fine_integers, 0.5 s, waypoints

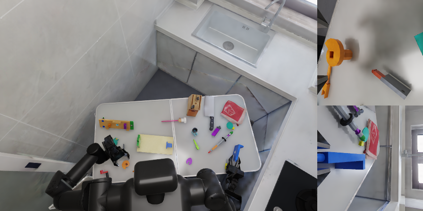R 142 -563 41, 86 -43 -26, -45 -89 0, 31. L 177 219 90, -44 -23 -87, 50 -87 -3, 73. Camera 76 -20 1373, 35 -2 -93, -8 -100 0
14185,-56314,4078,22305,-5264,17102,3099,17681,21938,8992,28319,7722,-7694,7289

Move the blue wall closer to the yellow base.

14518,-56326,3925,22340,-5206,17120,156,17680,21942,8992,28337,7741,-7678,7120
